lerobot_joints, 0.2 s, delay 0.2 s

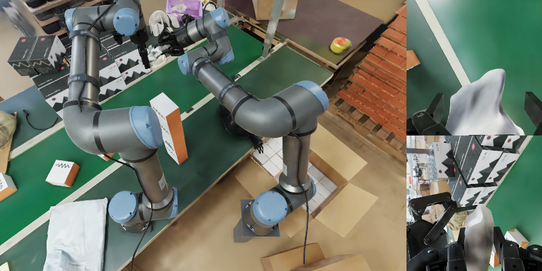R joints -58 -114 -76 -34 134 55, 621 167 436, 8 86 -50, -4 -50 -86, 33. L joints -82 -104 -65 -102 91 -101, 594 234 392, -3 2 -100, 95 31 -2, 88. Camera -190 -45 1094, 50 2 -87, 1 -100 -2
{"right_j1.pos": -58.2, "right_j2.pos": -113.7, "right_j3.pos": -76.1, "right_j4.pos": -34.0, "right_j5.pos": 133.6, "right_j6.pos": 55.3, "right_grip.pos": 37, "left_j1.pos": -81.9, "left_j2.pos": -104.1, "left_j3.pos": -65.3, "left_j4.pos": -102.4, "left_j5.pos": 91.2, "left_j6.pos": -100.5, "left_grip.pos": 100}

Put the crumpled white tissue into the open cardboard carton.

{"right_j1.pos": -64.3, "right_j2.pos": -107.1, "right_j3.pos": -79.4, "right_j4.pos": -41.6, "right_j5.pos": 137.9, "right_j6.pos": 49.1, "right_grip.pos": 0, "left_j1.pos": -80.6, "left_j2.pos": -104.2, "left_j3.pos": -61.2, "left_j4.pos": -106.4, "left_j5.pos": 91.3, "left_j6.pos": -99.2, "left_grip.pos": 100}
